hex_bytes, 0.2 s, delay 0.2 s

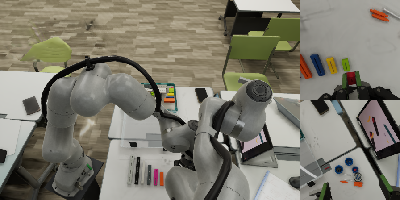R 355 714 566, 16 88 45, 92 2 -38, 87. L 178 1031 446, -2 99 -15, 99 0 -12, 16. Camera 1109, 0 74 68, 100 0 0

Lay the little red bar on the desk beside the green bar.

80080080080080080000381E8189298077FC7EBFFA
